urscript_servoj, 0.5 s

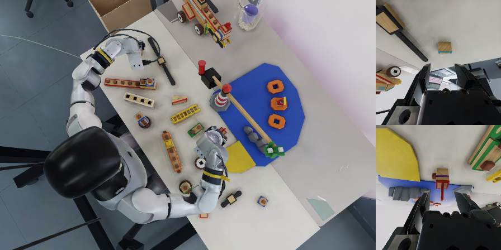R joints -57 -44 36 6 -59 -57 70, 347 -117 80, 49 2 -87, -7 100 -2, 47. L joints -44 66 -24 32 57 -34 -70, 311 385 68, 24 43 -87, -87 50 0, 47. Camera 177 -135 900, 11 15 -98, 78 -63 0
servoj([-1.0013, -0.7758, 0.6355, 0.0973, -1.0348, -0.9998, 1.2267]) # right
rq_move(108) # right
servoj([-0.7643, 1.1489, -0.4149, 0.5532, 0.9912, -0.5882, -1.2185]) # left
rq_move(108) # left

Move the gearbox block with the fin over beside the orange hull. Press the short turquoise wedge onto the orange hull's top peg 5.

servoj([-1.0036, -0.7642, 0.6200, 0.1052, -1.0343, -0.9845, 1.2297]) # right
servoj([-0.7643, 1.1502, -0.4114, 0.5532, 0.9912, -0.5882, -1.2185]) # left
rq_move(110) # left
